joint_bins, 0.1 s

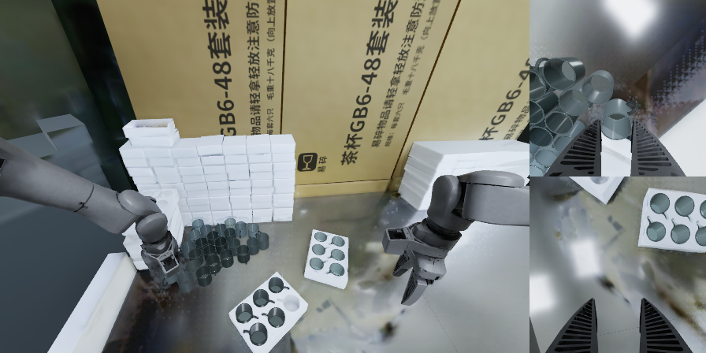R joints 41 -86 -114 -128 11 -53 58, 389 -359 182, 1 0 -100, 98 -21 1, 74. L joints -54 49 154 -99 10 11 -36, 505 380 81, 21 18 -96, -68 73 0, 53. Base. Camera 51 24 778, 84 1 -55, 1 -100 0

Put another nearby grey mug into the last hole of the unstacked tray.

128 128 128 128 128 128 128 158 124 129 129 126 128 127 126 102 128 128 128
